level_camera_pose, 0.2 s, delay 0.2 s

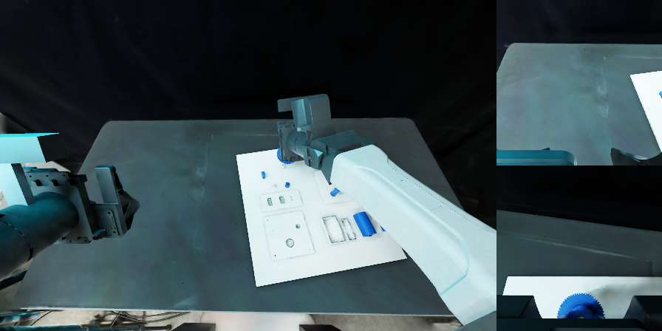R 105 460 317, -12 70 71, 99 1 16, 30. L -243 319 108, -1 67 75, 100 1 1, 74. Camera 552, -2 86 51, 100 2 0
R526615329488570571599501516030 L439580277499567575600501501074

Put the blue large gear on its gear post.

R527622327489573568599500516019
